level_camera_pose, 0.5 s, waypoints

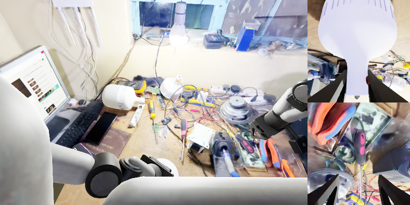R 390 480 311, 5 99 16, -90 11 -43, 54. L 24 508 186, 33 83 45, -81 0 59, 27. Base. Camera 617, 0 72 70, 100 0 0
R597620328505599516410511457054 L506627297533583545419500559027 B500500500

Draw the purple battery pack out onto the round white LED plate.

L506628297530583547419496559000
